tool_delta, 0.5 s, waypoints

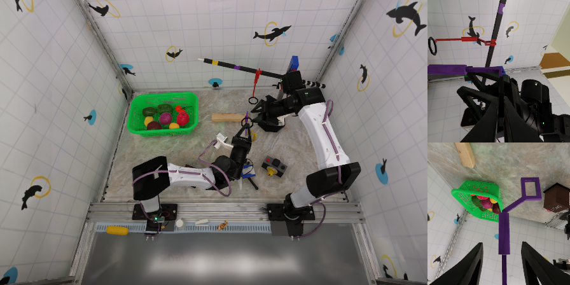R 136 642 486, -67 70 25, -8 26 -96, 36. L 99 615 418, 31 -27 91, -9 -96 -25, 3. Camera 945, -3 87 50, 100 4 0

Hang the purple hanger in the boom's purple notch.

R555499463499519491499 L507498505502502521497
